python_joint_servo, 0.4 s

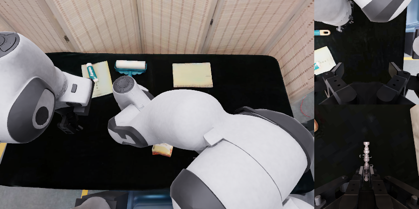R joints 33 26 7 -125 -6 150 28, 421 121 44, 0 0 -100, -45 -89 0, 10. L joints 0 -42 0 -152 -1 112 46, 332 250 323, 1 -1 -100, -100 0 -1, 85. Camera 153 -5 869, 38 3 -92, 6 -100 -1
right.servo_j([0.584, 0.455, 0.129, -2.174, -0.111, 2.626, 0.481])
right.gripper.move(0.010)
left.servo_j([0.006, -0.726, 0.007, -2.658, -0.012, 1.947, 0.797])
left.gripper.move(0.085)

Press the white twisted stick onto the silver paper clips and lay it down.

right.servo_j([0.593, 0.511, 0.117, -2.148, -0.127, 2.653, 0.488])
right.gripper.move(0.000)
